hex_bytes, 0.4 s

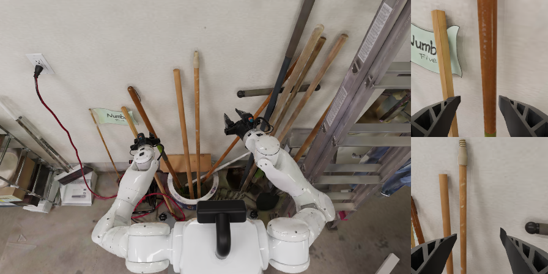R 110 822 617, -40 27 87, 91 6 40, 52. L -313 1109 700, -20 45 87, 96 -9 26, 46. Camera 1937, 0 85 53, 100 0 0

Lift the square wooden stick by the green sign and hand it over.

800800800800800800580817597B1C8B17977AC6DF
